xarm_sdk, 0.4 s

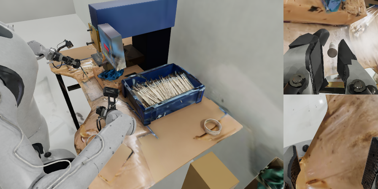R 334 -72 117, -4 91 -42, 89 -16 -43, 63. L 311 341 158, 80 -44 -41, -13 -79 59, 7. Camera 212 -709 751, 35 67 -66, 88 -47 0
right.set_servo_cartesian([334.4, -71.6, 117.2, -134.2, -52.8, 40.3])
right.set_gripper_position(445)
left.set_servo_cartesian([311.2, 341.1, 157.9, 124.9, -43.8, 35.3])
left.set_gripper_position(51)

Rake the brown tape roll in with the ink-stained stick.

right.set_servo_cartesian([336.7, -72.4, 118.5, -126.6, -51.0, 32.8])
right.set_gripper_position(452)
left.set_servo_cartesian([314.0, 368.3, 158.1, 128.1, -46.0, 35.6])
left.set_gripper_position(0)
